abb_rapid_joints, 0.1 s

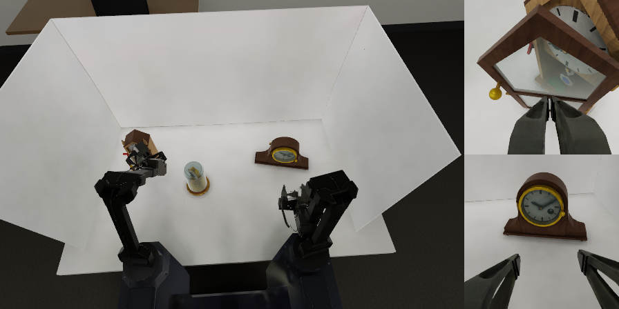R joints 12 8 91 13 -80 1, 251 -284 149, 94 -2 -33, -2 -100 0, 66. L joints -10 19 35 88 42 -127, 432 362 109, 51 60 -61, 71 -70 -9, 0. Camera -163 -31 1092, 53 -1 -85, -6 -100 -2
T_ROB_R: MoveAbsJ [11.7,8.0,90.6,13.3,-79.8,1.5], vmax, fine, tool0;
T_ROB_R: g_MoveTo 66.3;
T_ROB_L: MoveAbsJ [-9.5,19.3,35.1,88.5,42.0,-127.1], vmax, fine, tool0;
T_ROB_L: g_MoveTo 0.0;

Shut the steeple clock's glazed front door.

T_ROB_R: g_MoveTo 66.4;
T_ROB_L: MoveAbsJ [-5.9,18.1,39.7,105.9,37.1,-136.2], vmax, fine, tool0;
